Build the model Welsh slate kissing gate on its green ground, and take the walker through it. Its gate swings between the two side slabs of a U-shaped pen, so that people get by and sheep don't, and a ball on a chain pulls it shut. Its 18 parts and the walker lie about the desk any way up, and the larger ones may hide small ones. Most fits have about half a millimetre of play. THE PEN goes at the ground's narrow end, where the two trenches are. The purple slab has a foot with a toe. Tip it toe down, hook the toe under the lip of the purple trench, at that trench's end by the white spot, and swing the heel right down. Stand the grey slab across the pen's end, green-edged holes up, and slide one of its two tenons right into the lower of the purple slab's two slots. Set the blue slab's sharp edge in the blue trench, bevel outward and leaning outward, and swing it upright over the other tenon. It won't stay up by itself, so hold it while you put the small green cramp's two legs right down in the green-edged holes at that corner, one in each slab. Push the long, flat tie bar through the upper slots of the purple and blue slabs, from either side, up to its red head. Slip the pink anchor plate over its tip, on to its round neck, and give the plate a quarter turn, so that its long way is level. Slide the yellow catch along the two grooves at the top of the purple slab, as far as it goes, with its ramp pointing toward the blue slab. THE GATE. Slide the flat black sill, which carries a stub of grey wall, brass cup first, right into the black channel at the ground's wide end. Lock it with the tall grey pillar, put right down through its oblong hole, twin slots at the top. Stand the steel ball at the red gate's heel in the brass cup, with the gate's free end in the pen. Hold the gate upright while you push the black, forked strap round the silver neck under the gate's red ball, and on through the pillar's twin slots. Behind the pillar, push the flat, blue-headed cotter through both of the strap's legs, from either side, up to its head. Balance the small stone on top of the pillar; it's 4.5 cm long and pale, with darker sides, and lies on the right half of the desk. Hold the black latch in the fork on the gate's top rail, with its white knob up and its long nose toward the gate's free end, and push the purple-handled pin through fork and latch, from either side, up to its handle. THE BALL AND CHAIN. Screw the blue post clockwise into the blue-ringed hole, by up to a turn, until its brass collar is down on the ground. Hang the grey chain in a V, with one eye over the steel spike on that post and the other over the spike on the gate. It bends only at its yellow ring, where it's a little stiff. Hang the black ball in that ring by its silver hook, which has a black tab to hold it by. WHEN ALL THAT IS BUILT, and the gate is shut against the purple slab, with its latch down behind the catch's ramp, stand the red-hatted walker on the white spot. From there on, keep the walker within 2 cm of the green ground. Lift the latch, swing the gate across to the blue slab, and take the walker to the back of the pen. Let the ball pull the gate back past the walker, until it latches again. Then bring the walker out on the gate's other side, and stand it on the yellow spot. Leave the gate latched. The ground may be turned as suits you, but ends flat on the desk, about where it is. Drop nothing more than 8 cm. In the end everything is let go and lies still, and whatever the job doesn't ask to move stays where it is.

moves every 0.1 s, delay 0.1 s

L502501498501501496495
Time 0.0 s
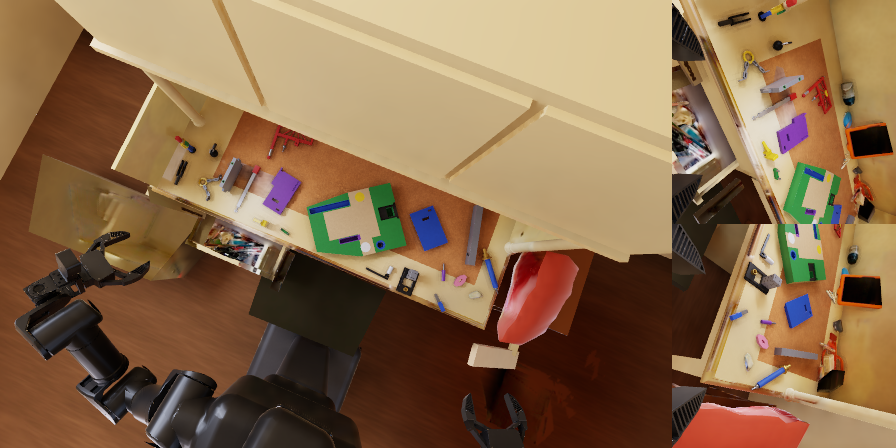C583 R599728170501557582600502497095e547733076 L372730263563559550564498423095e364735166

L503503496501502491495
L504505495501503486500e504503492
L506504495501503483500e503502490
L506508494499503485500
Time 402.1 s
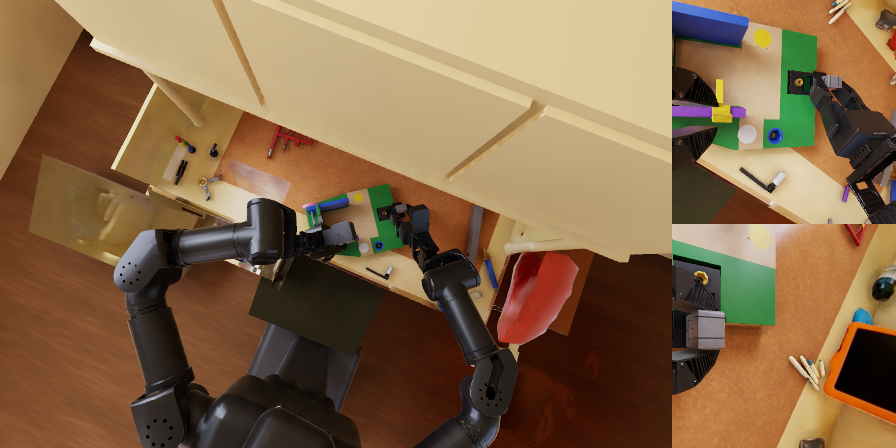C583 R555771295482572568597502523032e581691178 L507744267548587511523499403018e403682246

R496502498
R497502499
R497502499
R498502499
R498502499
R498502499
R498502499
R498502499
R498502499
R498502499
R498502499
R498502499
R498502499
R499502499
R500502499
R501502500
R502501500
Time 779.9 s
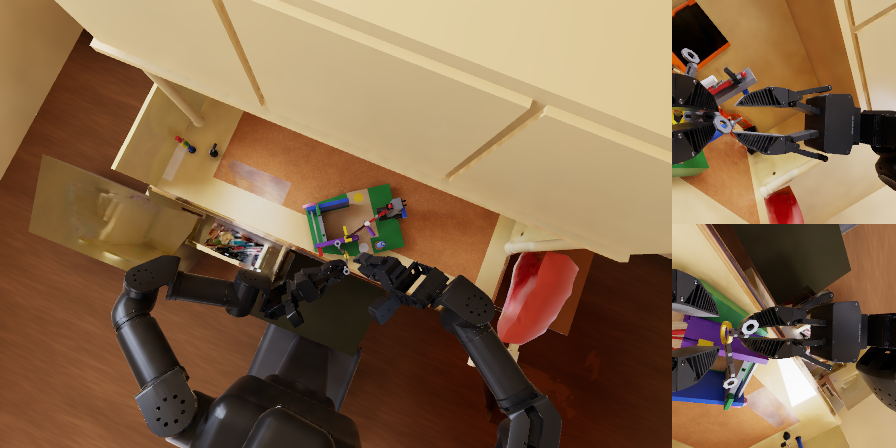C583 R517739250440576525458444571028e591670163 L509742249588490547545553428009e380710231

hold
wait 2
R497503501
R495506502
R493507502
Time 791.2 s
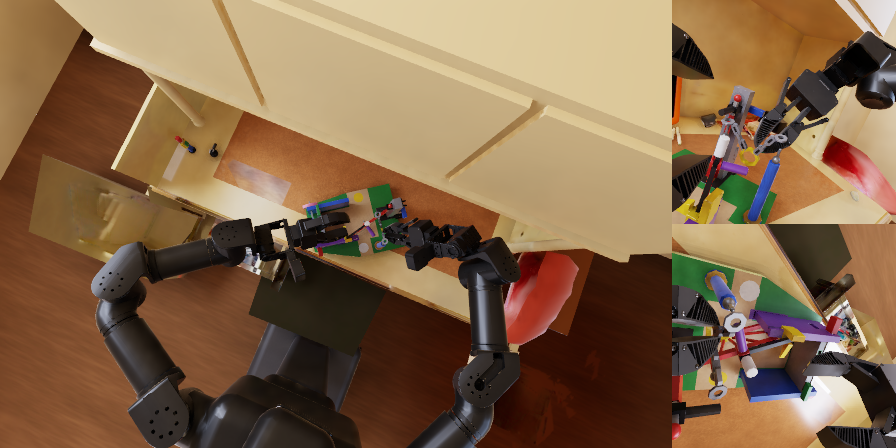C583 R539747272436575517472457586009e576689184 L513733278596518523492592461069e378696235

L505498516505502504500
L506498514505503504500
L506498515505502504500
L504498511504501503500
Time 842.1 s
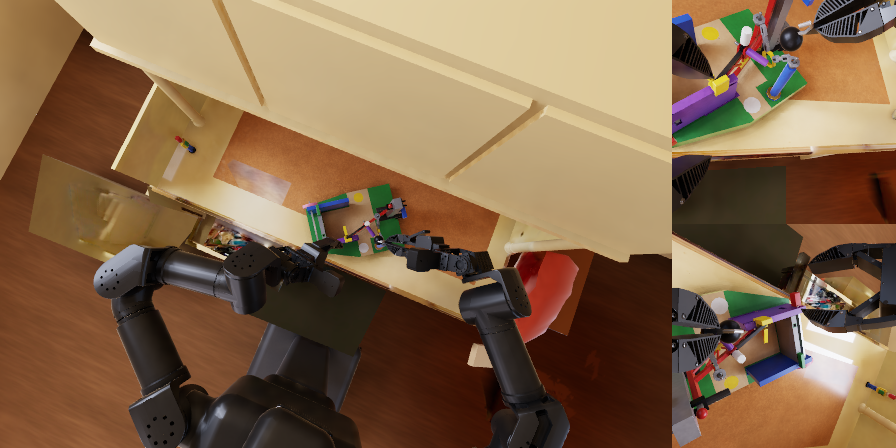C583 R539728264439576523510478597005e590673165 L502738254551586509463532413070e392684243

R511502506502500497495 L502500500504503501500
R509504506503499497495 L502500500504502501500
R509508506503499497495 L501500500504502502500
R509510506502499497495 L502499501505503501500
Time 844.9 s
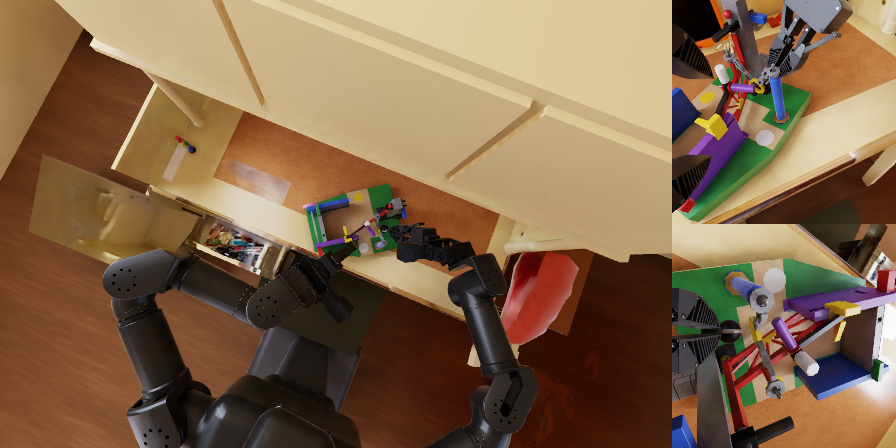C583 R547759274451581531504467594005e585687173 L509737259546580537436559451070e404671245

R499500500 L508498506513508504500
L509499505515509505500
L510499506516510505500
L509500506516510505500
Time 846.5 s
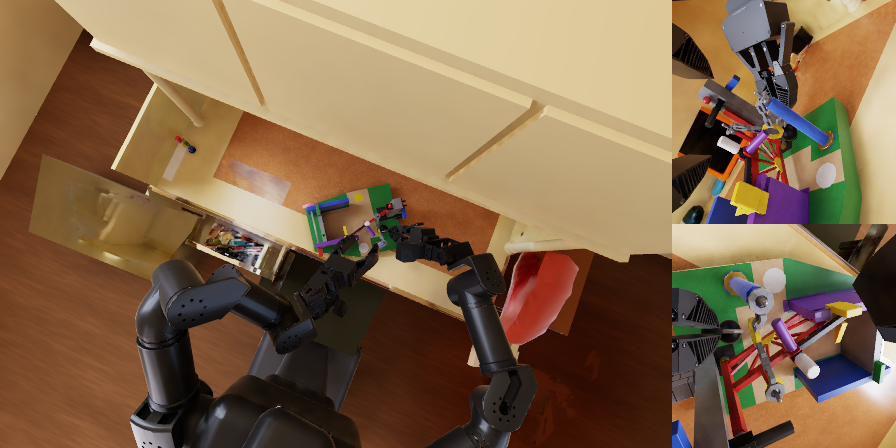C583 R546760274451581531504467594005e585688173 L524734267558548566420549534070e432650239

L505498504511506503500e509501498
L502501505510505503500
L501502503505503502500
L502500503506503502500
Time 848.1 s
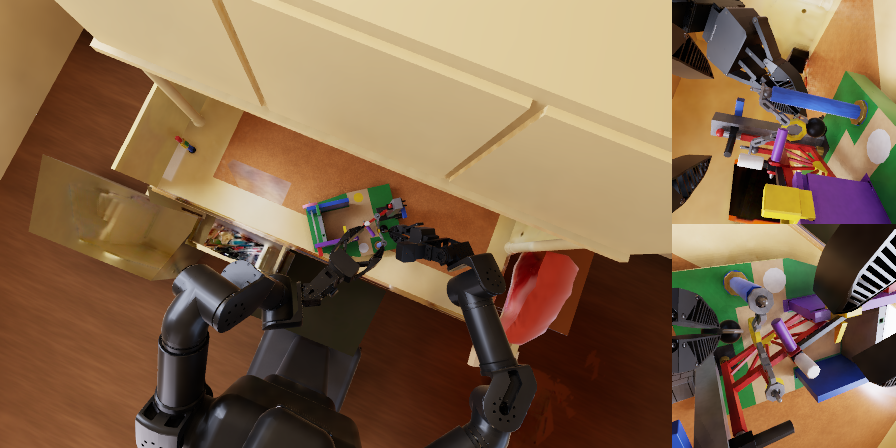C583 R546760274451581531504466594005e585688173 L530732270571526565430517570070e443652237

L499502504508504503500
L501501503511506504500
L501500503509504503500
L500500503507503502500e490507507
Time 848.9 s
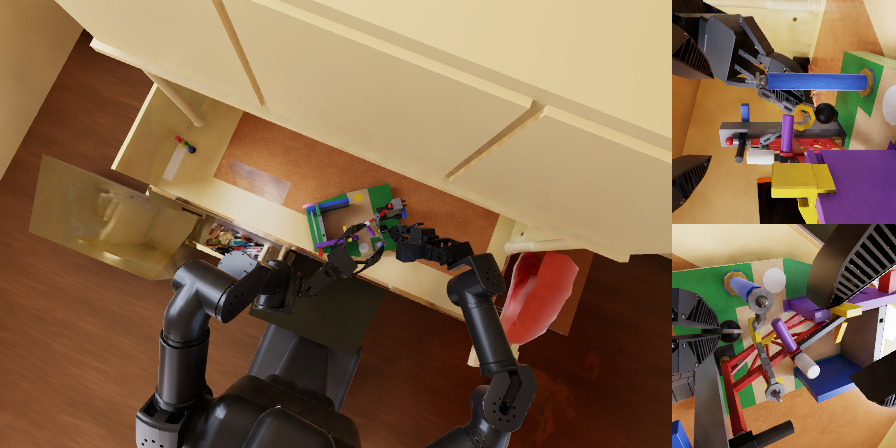C583 R546760274451581531504466594005e585688173 L531732271577517562438499578070e441656239

hold
R500499500
R501498499499502500495
R501498499
R500497499499502501495
hold
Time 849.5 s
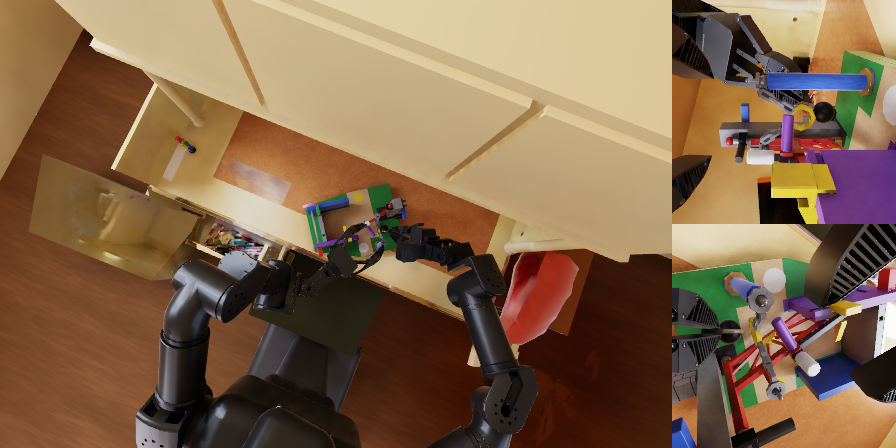C583 R547759274451582531505467594005e586687173 L531732271577517562438499578070e441656239

hold
hold
hold
R499500500
R498500500500502500495
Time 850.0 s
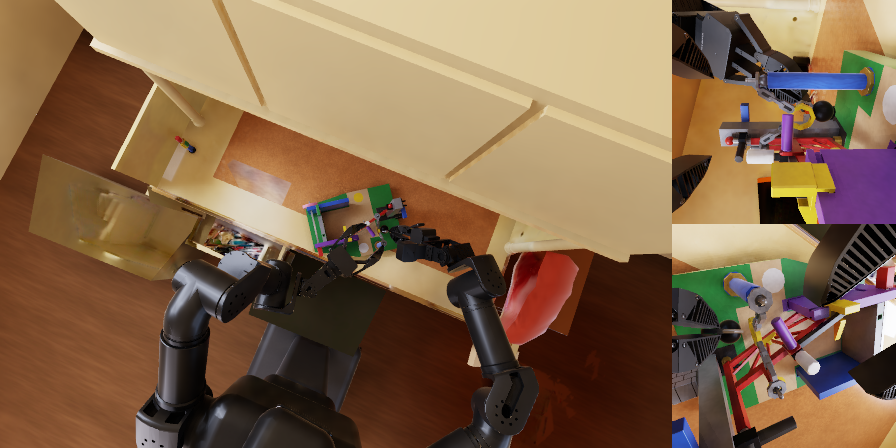C583 R547759274451582531506468594005e586687172 L531732271577517562438498578070e441656239

R496500501
R495499500
R495500500
R495500500
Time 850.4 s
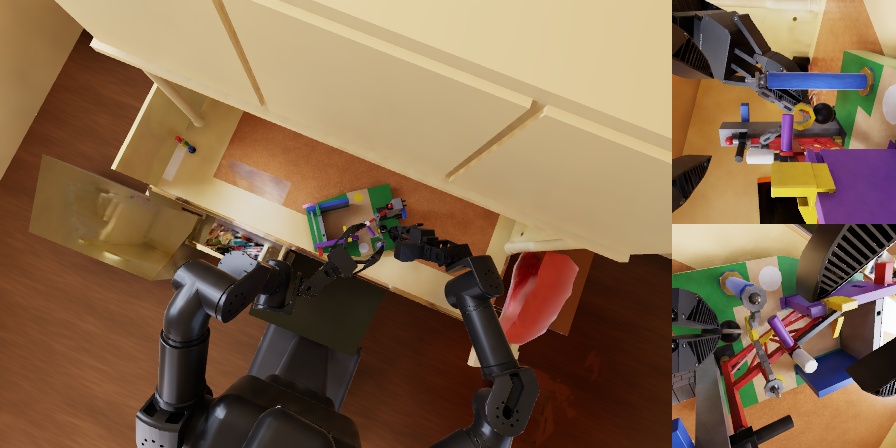C583 R546759274452582532508468594005e586686172 L531732271577517562438498578070e441656239

R496500500
R496500500
R495500500
R495501500
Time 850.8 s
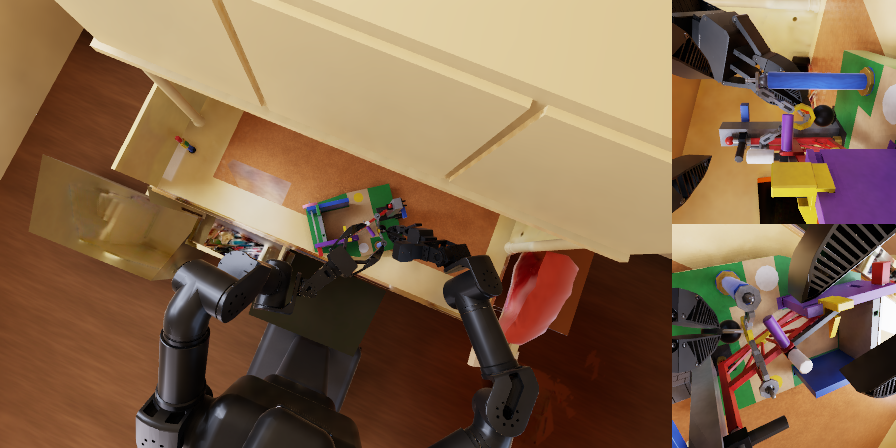C583 R544759274452582532508468594005e586686172 L531732271577517562438498578070e441656239

R495501500
R496501500
R496500500
R496500500
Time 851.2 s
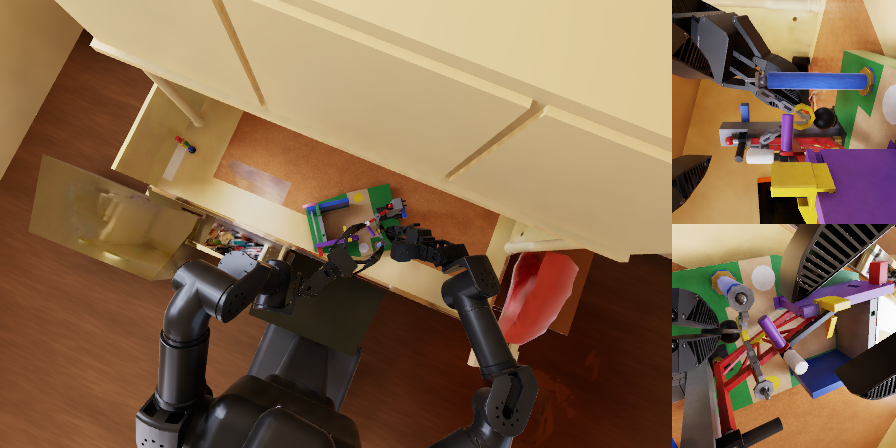C583 R543759274452582532508468594005e586686172 L531732271577517562438498578070e441656239

R495500501
R495501500
R496501500
R496500500
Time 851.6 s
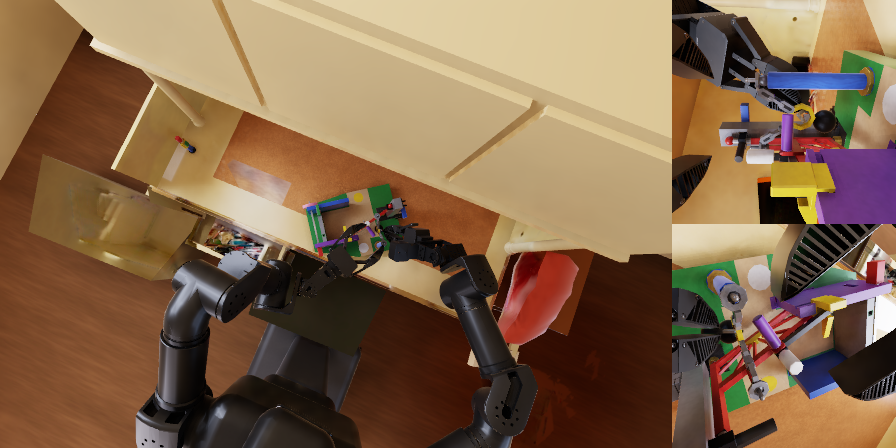C583 R542759274452582532508468594005e586686173 L531732271577517562438498578070e441656239

R497500500
R497500500
hold
hold
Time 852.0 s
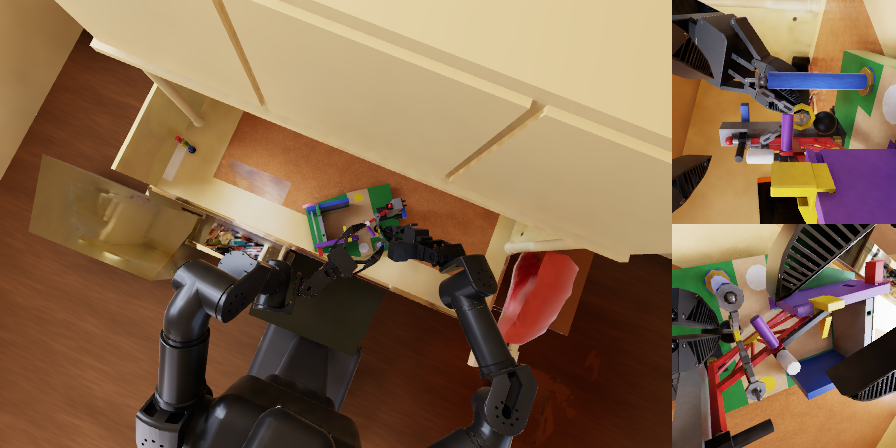C583 R542759274452582532508468594005e586686173 L531732271577517562438498578070e441656239

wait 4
R499500499500499499495
R499501500
R499502500
R501503500
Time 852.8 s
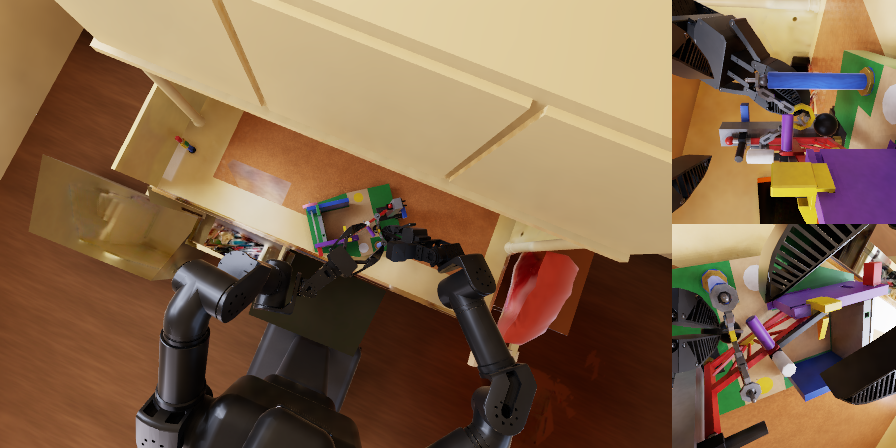C583 R541759274452582532507468594005e585686173 L531732271577517562438498578070e441656239

R501504501
R501505501
R501505500
R501504500
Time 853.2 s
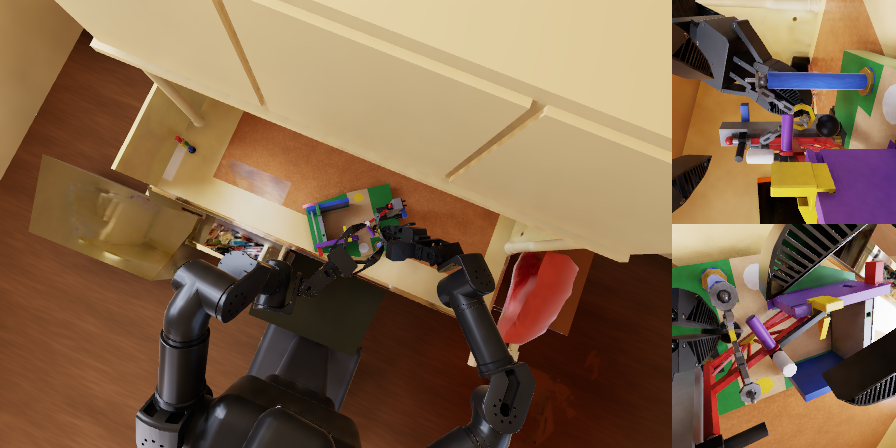C583 R541760275452582532507468594005e585686174 L531732271577517562438498578070e441656239

R501504501
R501503501
R501502500
hold
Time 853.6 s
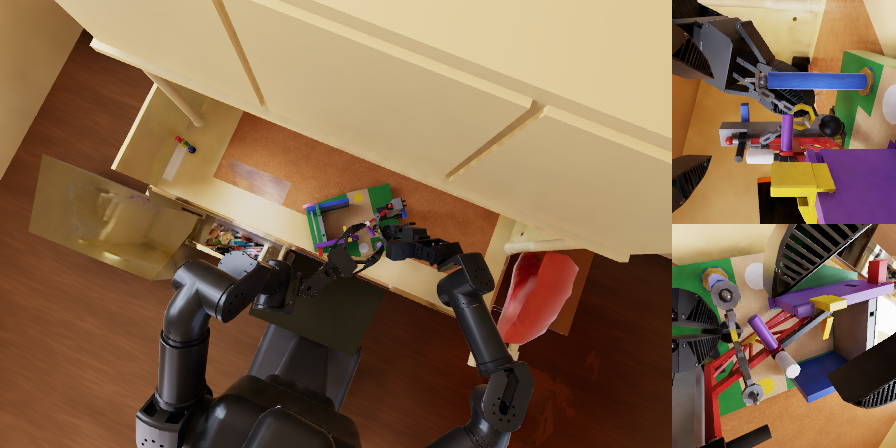C583 R541760275452582532507468594005e585687174 L531732271577517562438498578070e441656239

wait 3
R500501500500500500514
R500500500500500500509
R500500500500500500507
hold
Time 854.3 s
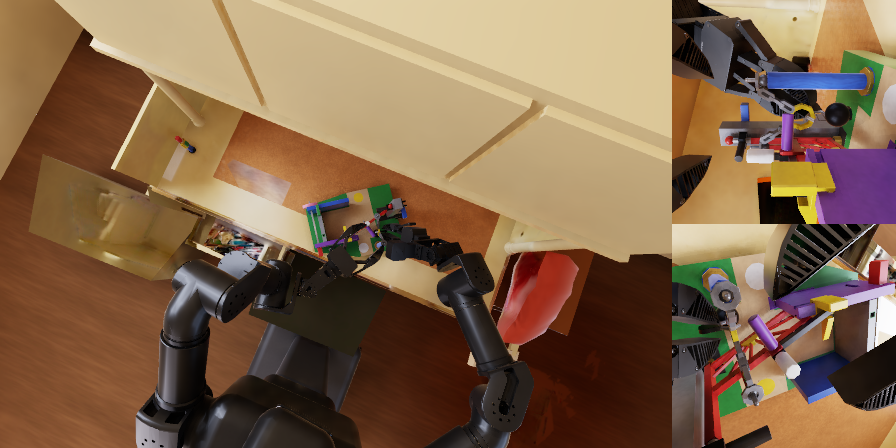C583 R541761275452582532507468594013e585687174 L531732271577517562438498578070e441656239

hold
hold
hold
hold
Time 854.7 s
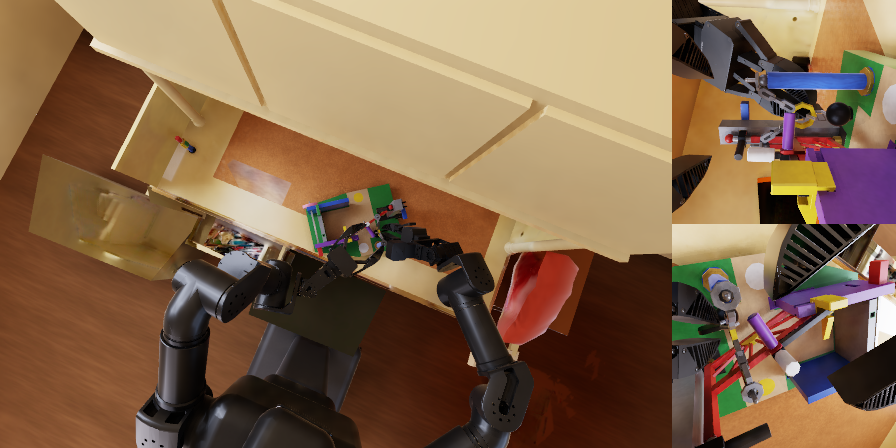C583 R541761275452582532507468594013e585687174 L531732271577517562438498578070e441656239

hold
hold
hold
hold
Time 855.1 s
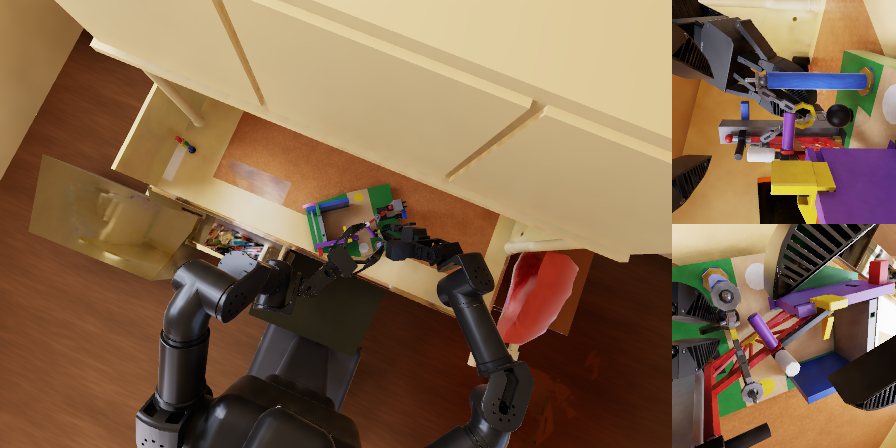C583 R541761275452582532507468594013e585687174 L531732271577517562438498578070e441656239

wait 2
R503495498
R506490496
R507489496
R507489496501501500528
R507488495501502501528
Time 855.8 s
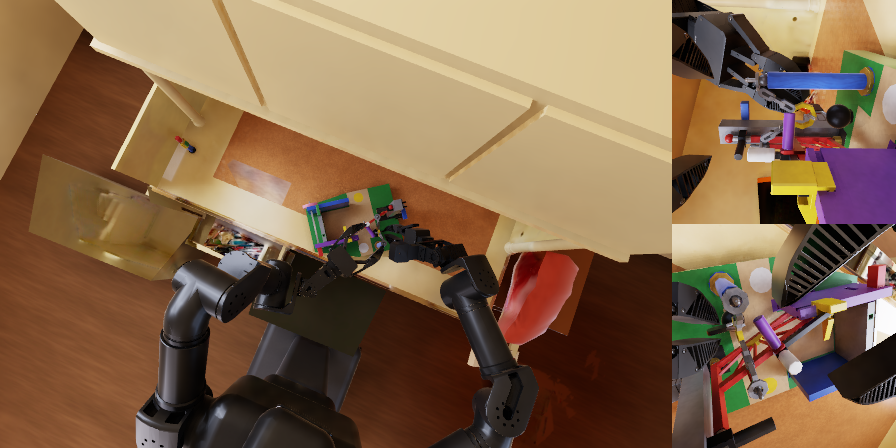C583 R543758273452582532507468594016e586685172 L531732271577517562438498578070e441656239

R509486495501502501521
R508486496501502501508
R506489497
R507493496502509501500
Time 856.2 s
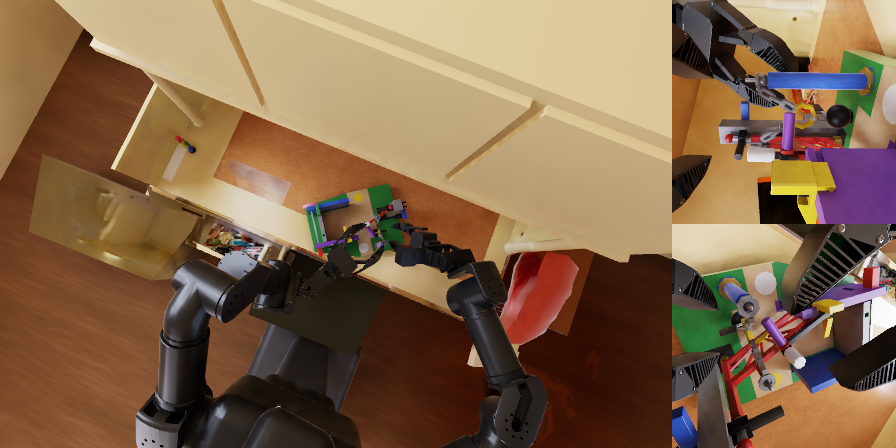C583 R546754272453581534510467594040e589684167 L531732271577517562438498578070e441656239

R508494494504516503500
R507496491505517504500
R506498492505517503500
R507500491504517503500
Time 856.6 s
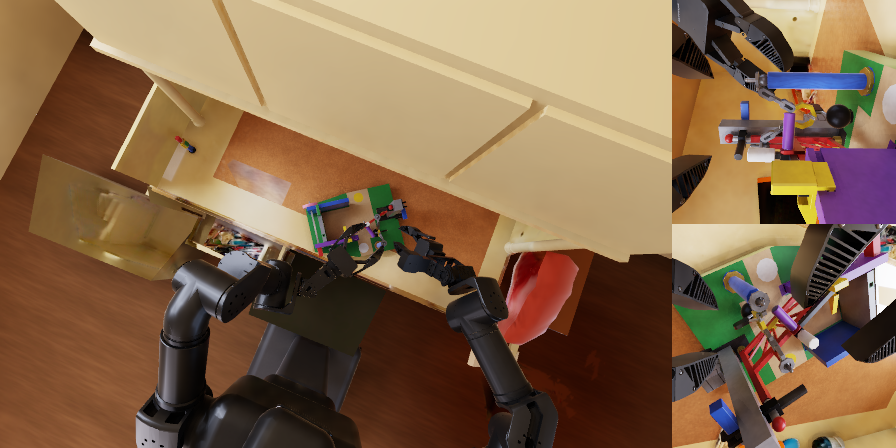C583 R550752270459577549532462587040e594683159 L531732271577517562438498578070e441656239

R507501489504517504500
R508503488504516503500e507510477
R508504488504515503500e506511480
R504502492503510503500
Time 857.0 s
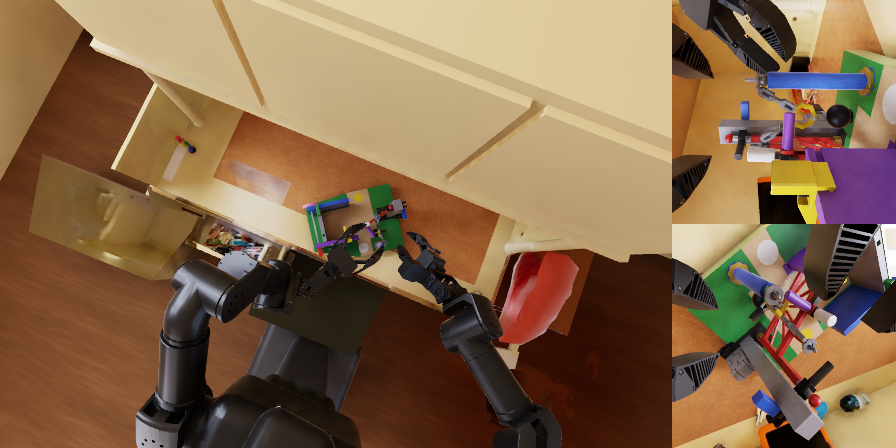C583 R555753267471572563554458573040e597685150 L531732271577517562438498578070e441656239

R505503492502509502500
R508503492503512502500
R508504490502511503500
R508504490502511503500
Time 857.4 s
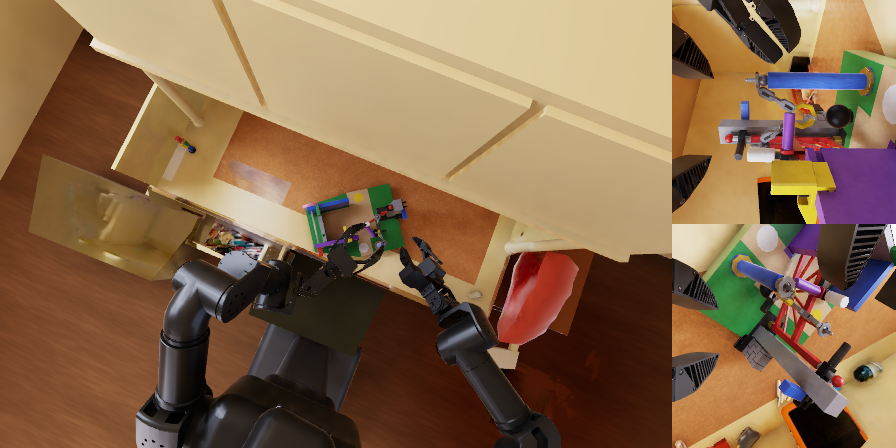C583 R558754264479568570567457561040e598687145 L531732271577517562438498578070e441656239

R510504491503512502500
R508506489503511502500
R509505489503511502500
R510505489502511502500
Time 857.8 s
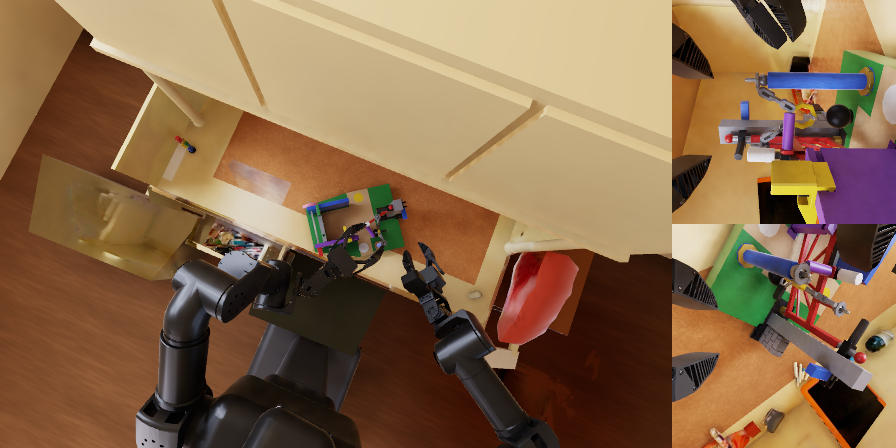C583 R562755261490564576577457546040e599689141 L531732271577517562438498578070e441656239

R509505490502511502500
R505504493502507502500
R505504492502507502500
R510503491502510502500
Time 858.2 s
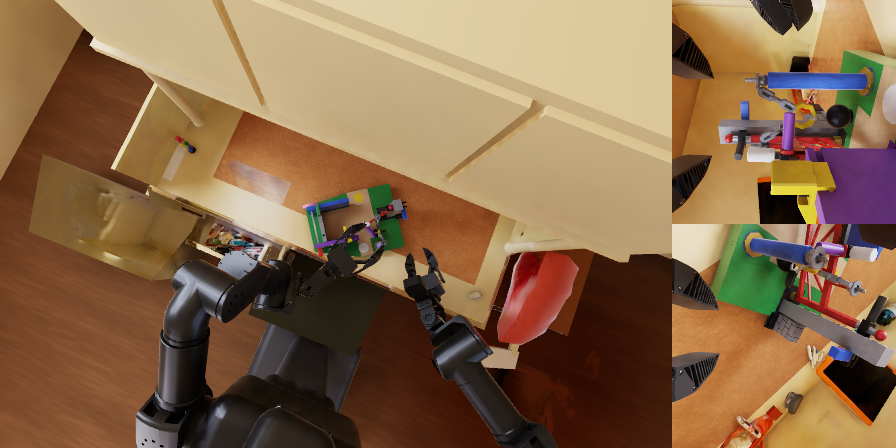C583 R566757258499561579584457533040e599690138 L531732271577517562438498578070e441656239

R509505489502510502500
R506503492502507502500
R506504492502507502500
R510504491503510502500
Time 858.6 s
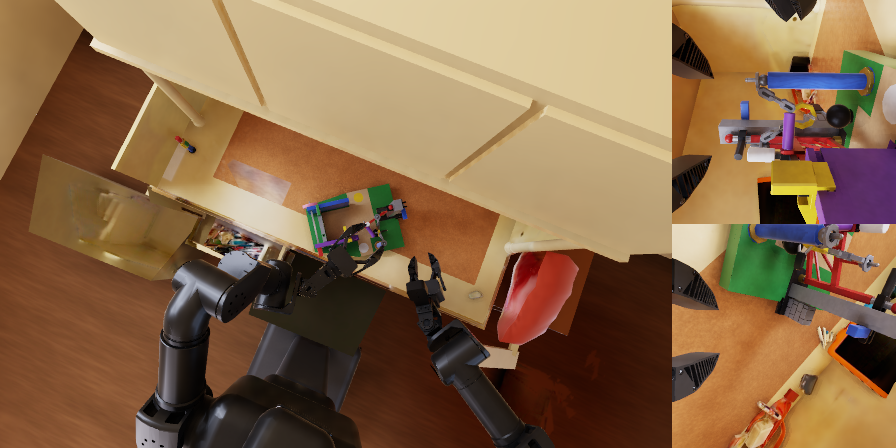C583 R570758254508558581588458521040e599692135 L531732271577517562438498578070e441656239

R510506489502511502500
R507505491501508502500
R506504491502507502500
R509503490503509502500
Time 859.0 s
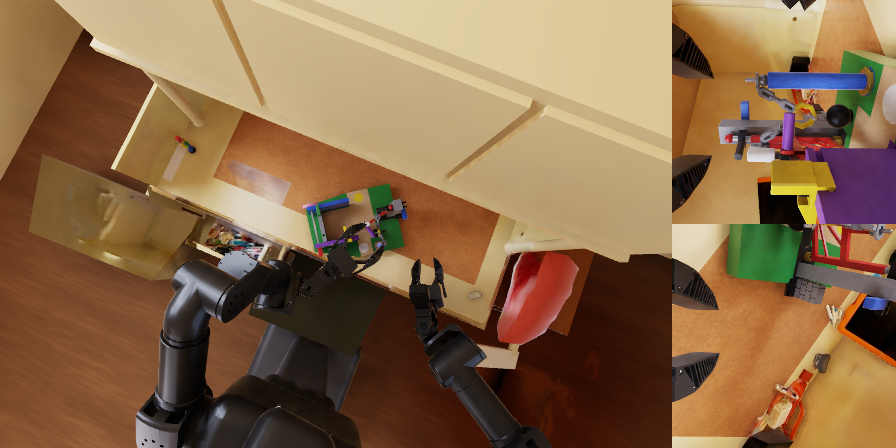C583 R574760251518556581591460507040e599693133 L531732271577517562438498578070e441656239

R510506489502510502500
R507505491501508502500
R507505490501508502500e499508494
R509504490502510502500e499509493
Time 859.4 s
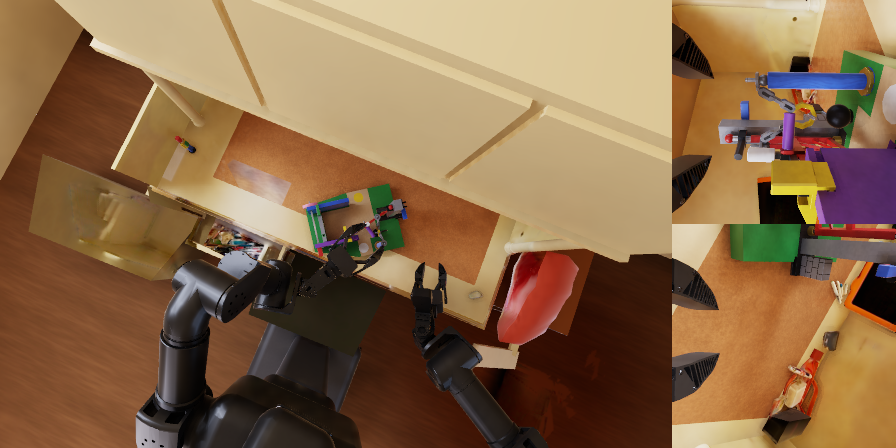C583 R578761248528553580592462493040e599695131 L531732271577517562438498578070e441656239

R510505489503510503500
R507504491502508502500
R508505490502508502500
R508504490502509502500
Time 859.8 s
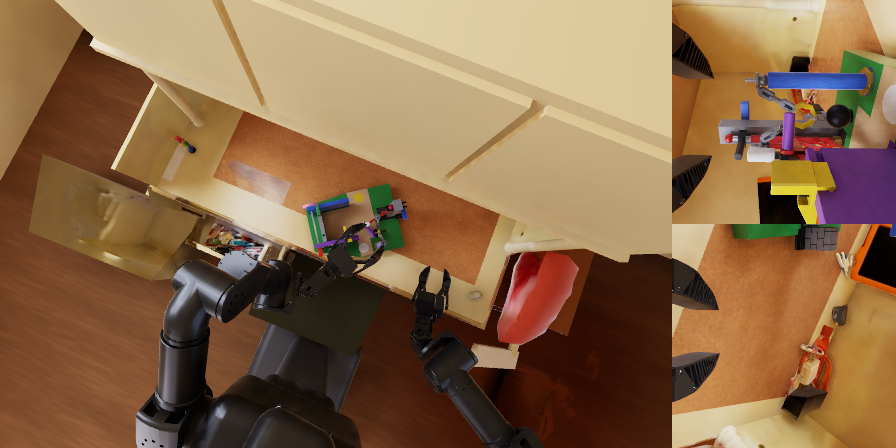C583 R582762244537551578591465479040e599698129 L531732271577517562438498578070e441656239

R509506488502511502500
R506504492502508502500
R505506492501507502500
R509505490502510502500
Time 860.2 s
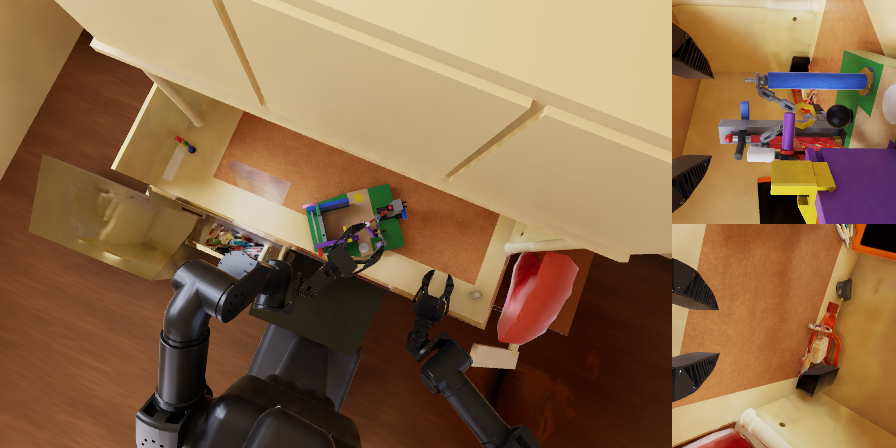C583 R585764241546549574588468466040e598700129 L531732271577517562438498578070e441656239

R510506489503511502500
R507505492502508502500
R507505492501508502500
R509504491502510502500
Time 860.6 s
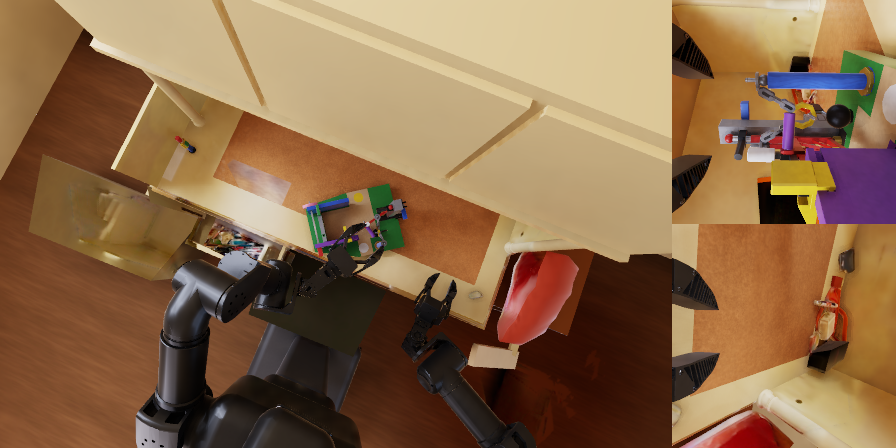C583 R589765237555548569584472453040e598702129 L531732271577517562438498578070e441656239

R510505490503511502500
R506504494502507502500
R506504494501508502500
R510503491503512502500
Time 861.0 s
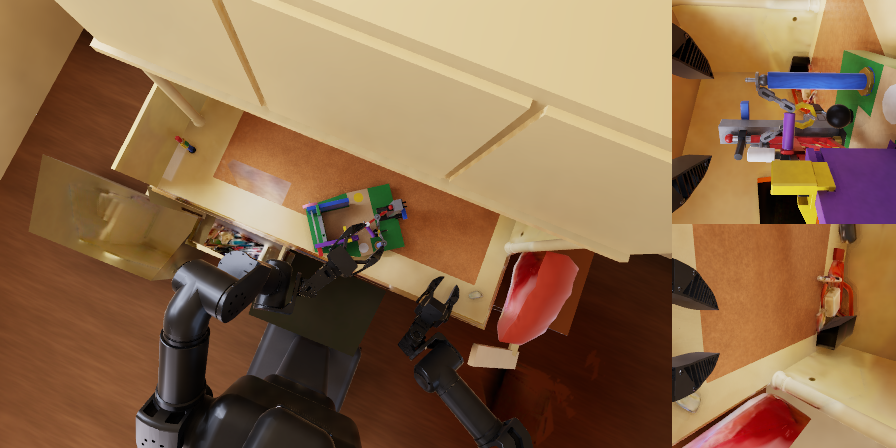C583 R593766234562547562577475441040e597704130 L531732271577517562438498578070e441656239

R509504491503512502500
R509505490503512502500
R510504491504513503500
R509504492502511502500
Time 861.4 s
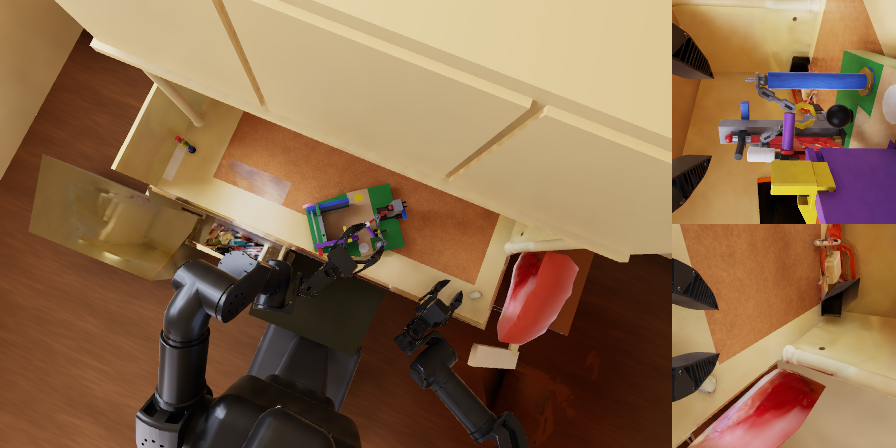C583 R597768230571546553566481427040e596707132 L531732271577517562438498578070e441656239

R509504492502512502500
R509504492504514503500e494515504
R507504494503511502500e493518496
R509504494504509503500
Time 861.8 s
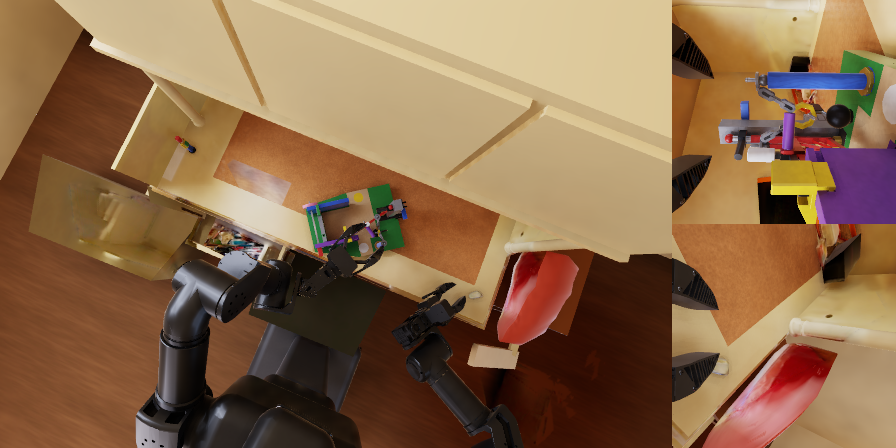C583 R600769227578547542553487416040e593713133 L531732271577517562438498578070e441656239

R505502494501509502500
R504502495501510501500e434588467
R508503491502514502500e427586474
R519508479502520503500e424574481
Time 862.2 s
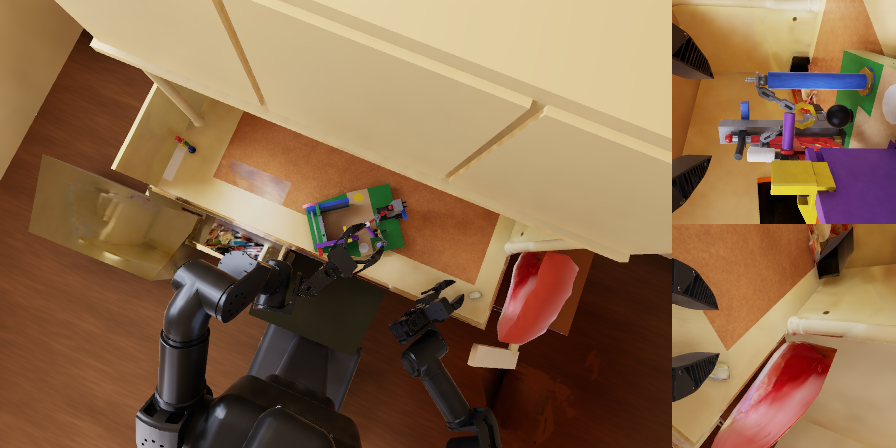C583 R599768229580546539548491413040e583729128 L531732271577517562438498578070e441656239

R525511474501521504500e435552491
R515510483501515504500
R508502495502508502500
R504503497502507502500
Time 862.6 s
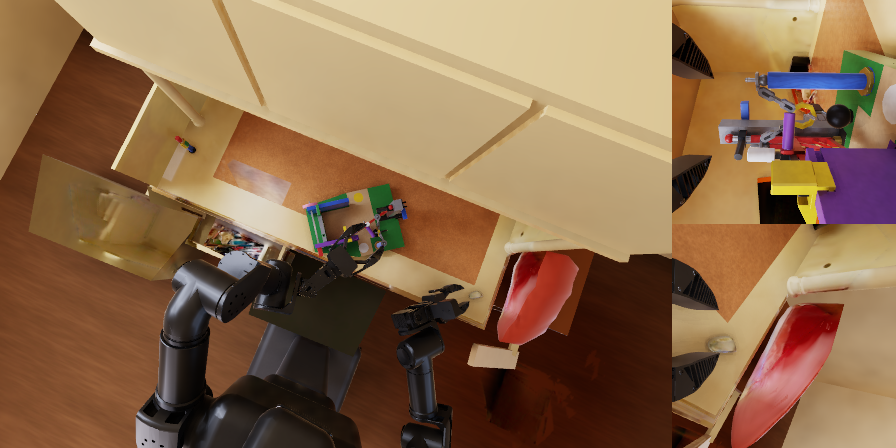C583 R605770223585548522528495404040e561749126 L531732271577517562438498578070e441656239

R505502497502507501500e475512509
R504504497501506502500
R505503497501506502500
R505501498501506501500e482507510
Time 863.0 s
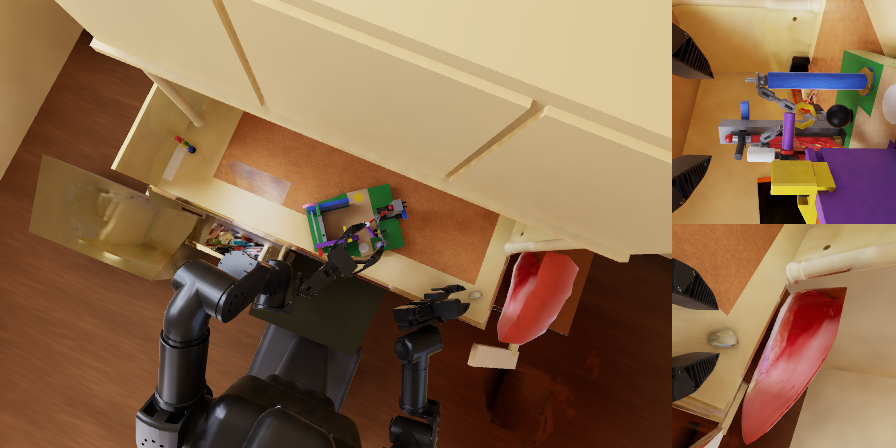C583 R606772222585550515519498402040e553753128 L531732271577517562438498578070e441656239

R503500500501504500500e480507509
R502502500
R503502499500501500500
R503502499501501500500
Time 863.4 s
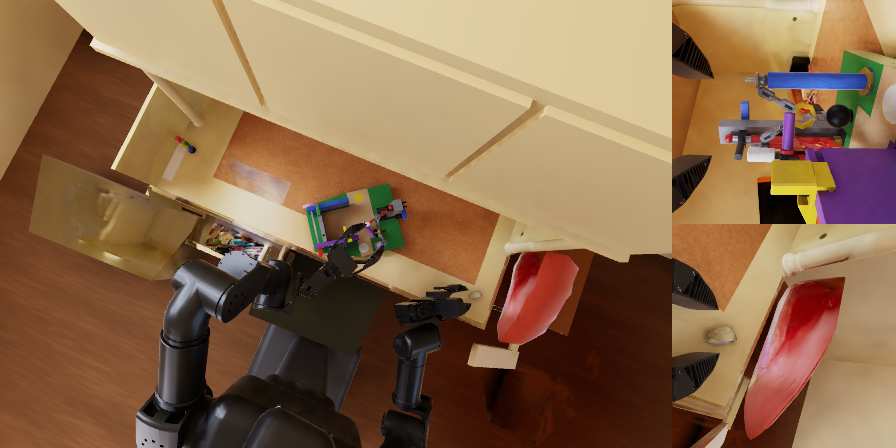C583 R607772222586550512514499401040e548755131 L531732271577517562438498578070e441656239

R503501500e490503503
R503502499500501501500e488503504
R502502499
R503500499
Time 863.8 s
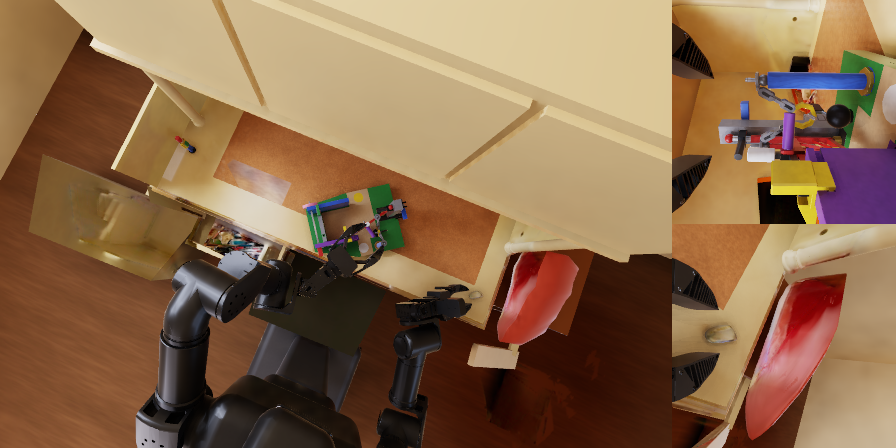C583 R608773222586550511513500401040e545755132 L531732271577517562438498578070e441656239

R503501500500501500500
R503501500
R503500501
R503500501501501500500e495501504
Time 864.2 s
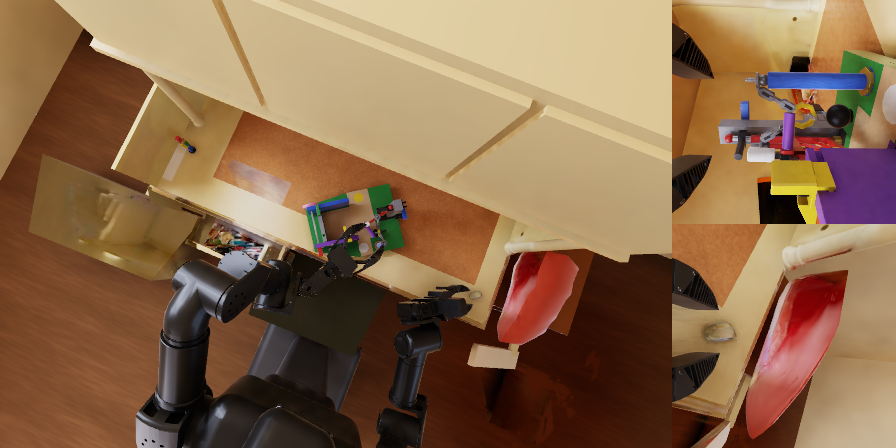C583 R609773221586551510512499401040e545755132 L531732271577517562438498578070e441656239

R503500501e494501504
hold
hold
hold
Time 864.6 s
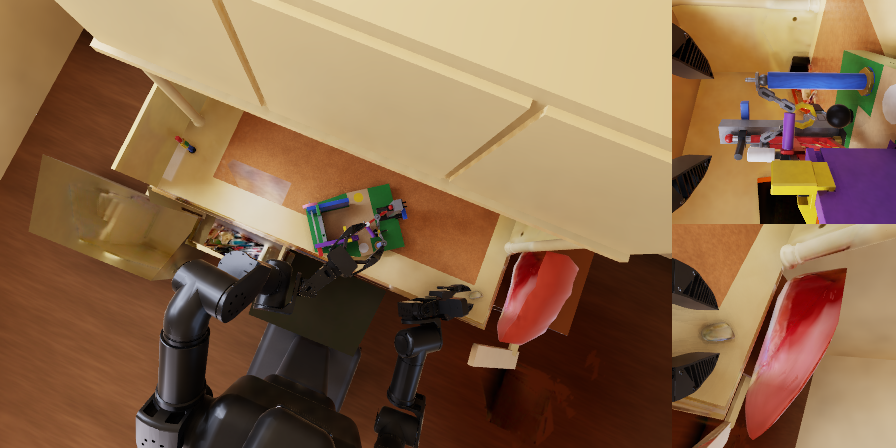C583 R610773222586551510511500401040e544756133 L531732271577517562438498578070e441656239

hold
R504502500
R508503501500501500500
R510504501
R510503501
R509503500
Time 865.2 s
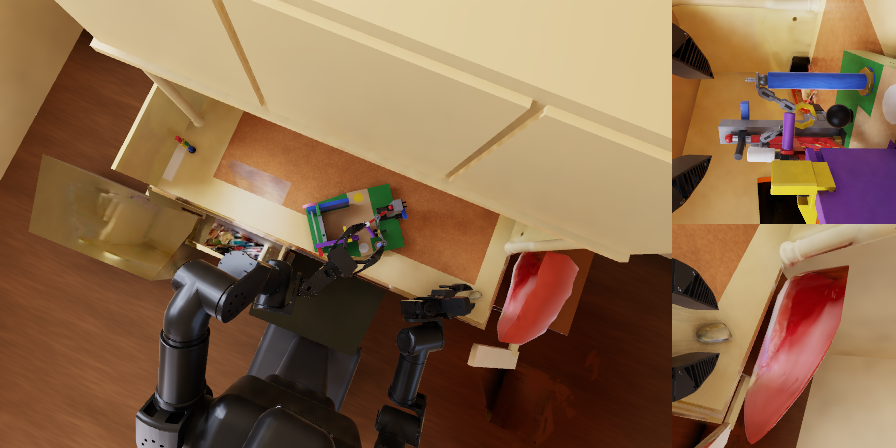C583 R613775222586551509511500401040e544755134 L531732271577517562438498578070e441656239

R507501500500501499500
R506501500
R506502501
R506502500
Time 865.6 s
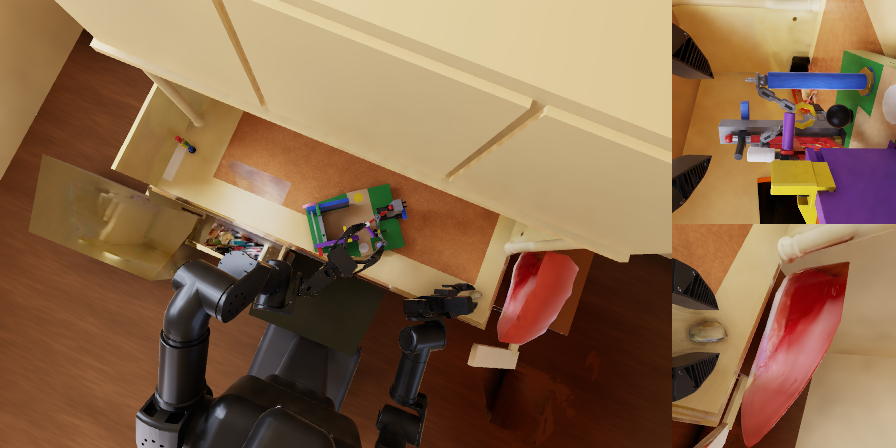C583 R615776222586550508510500400040e545755134 L531732271577517562438498578070e441656239

R506501500
R506500500500501500500
R505500500
R505500500
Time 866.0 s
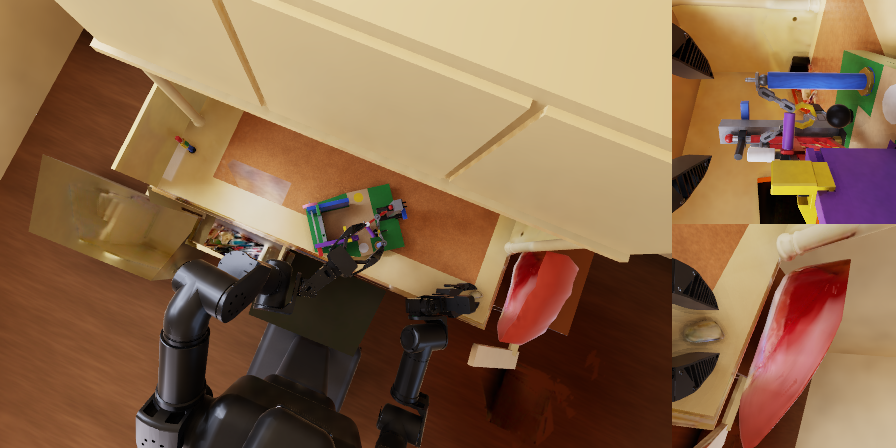C583 R617777222586550508509500400040e546755135 L531732271577517562438498578070e441656239

R504501500
R504501500
R502500501
R503500500
